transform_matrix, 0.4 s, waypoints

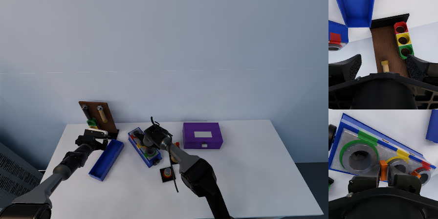R 414 30 103, 27 21 -94, 39 87 30, 12. L 414 281 174, 80 -1 -60, 14 97 17, 91. Camera -60 -53 916, 67 -2 -74, -3 -100 0
right matrix: -0.879 0.395 0.269 0.414 0.453 0.867 0.207 0.030 -0.151 0.303 -0.941 0.103; gripper: 0.012
left matrix: -0.580 0.140 0.803 0.414 0.223 0.975 -0.009 0.281 -0.784 0.174 -0.596 0.174; gripper: 0.091

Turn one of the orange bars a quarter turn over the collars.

right matrix: -0.957 -0.071 0.281 0.414 -0.013 0.979 0.203 0.030 -0.289 0.191 -0.938 0.103; gripper: 0.009
left matrix: -0.789 0.343 0.510 0.339 0.343 0.934 -0.098 0.278 -0.510 0.097 -0.855 0.097; gripper: 0.092
